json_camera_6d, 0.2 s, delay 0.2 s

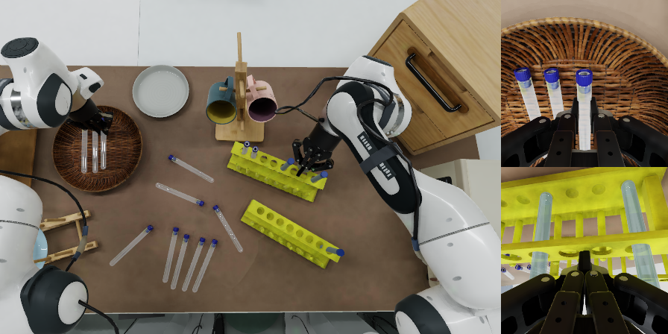R 142 15 805, -38 69 62, 85 53 -7, 0. L -462 -113 875, -2 37 93, 100 -5 4, 15. Camera 897, 2 -16 -99
{"right": {"position": [0.142, 0.015, 0.805], "rotation": [0.376, -0.499, 0.781, 0.846, 0.529, -0.070], "gripper": 0.000}, "left": {"position": [-0.462, -0.113, 0.875], "rotation": [-0.064, -0.929, 0.363, 0.998, -0.054, 0.039], "gripper": 0.015}}

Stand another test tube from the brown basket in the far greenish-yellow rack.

{"right": {"position": [0.143, 0.016, 0.818], "rotation": [0.392, -0.498, 0.774, 0.838, 0.540, -0.077], "gripper": 0.000}, "left": {"position": [-0.398, -0.111, 0.771], "rotation": [-0.183, -0.952, 0.244, 0.982, -0.169, 0.080], "gripper": 0.000}}
